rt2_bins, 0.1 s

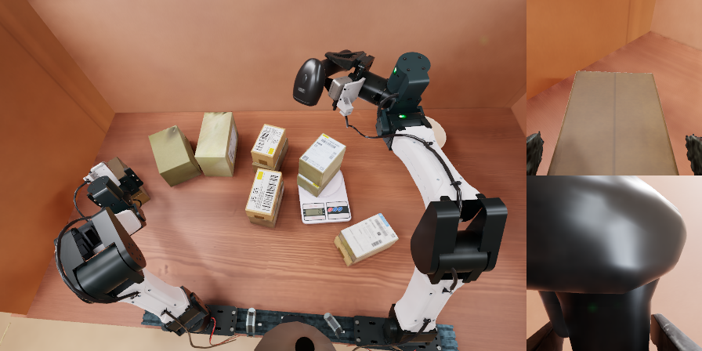R 533 -66 393, 54 84 7, 20 -21 96, 55. L 363 573 132, 69 64 -33, 68 -73 0, 91. Camera -3 3 822, 49 12 -86, 7 -99 -9

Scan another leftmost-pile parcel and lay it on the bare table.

0 128 128 128 128 128 128 212 128 128 126 128 128 128 0
